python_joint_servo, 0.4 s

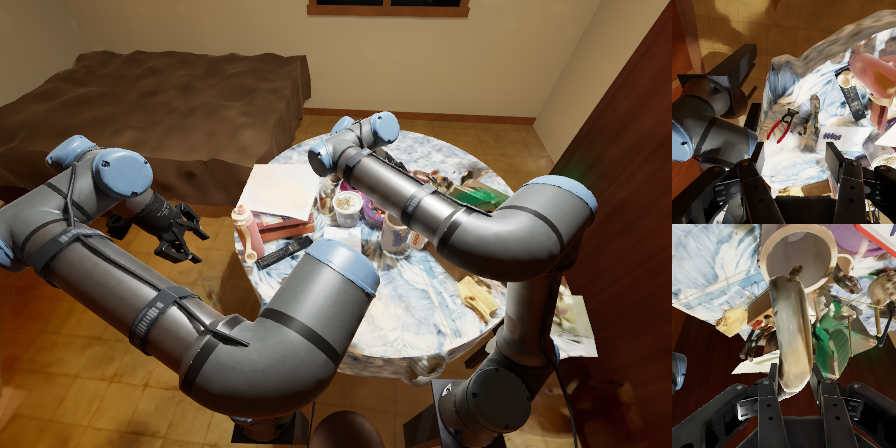R joints -49 -112 -72 -124 61 -28, 539 -151 288, -9 -73 -68, 98 -17 6, 35. L joints -28 -71 -99 -119 80 -29, 280 412 352, 1 -38 -92, 100 4 0, 63. Camera -125 64 937, 64 3 -77, 3 -100 -2
right.servo_j([-0.857, -1.954, -1.255, -2.171, 1.063, -0.497])
right.gripper.move(0.035)
left.servo_j([-0.481, -1.244, -1.731, -2.083, 1.390, -0.501])
left.gripper.move(0.063)

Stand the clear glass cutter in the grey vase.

right.servo_j([-0.829, -2.024, -1.226, -2.237, 0.952, -0.538])
right.gripper.move(0.000)
